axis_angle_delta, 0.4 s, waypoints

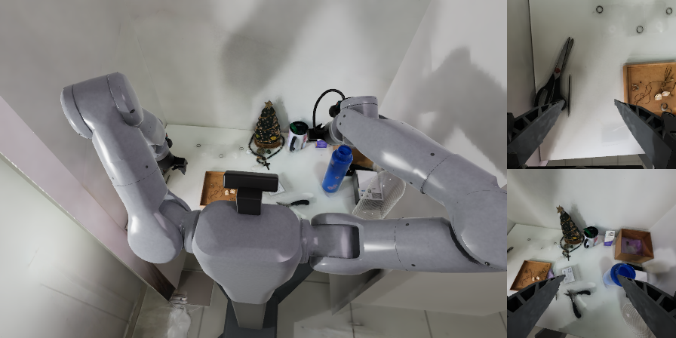R 352 -197 314, 55 10 -83, 16 -99 -1, 82. L 328 322 95, 15 -3 -99, -2 -100 3, 83. Camera -249 -34 944, 59 5 -80, 9 -100 0

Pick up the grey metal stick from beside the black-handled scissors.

left position: -4.2 4.3 -4.0; rotation: 0.30 0.92 -0.24 9.3
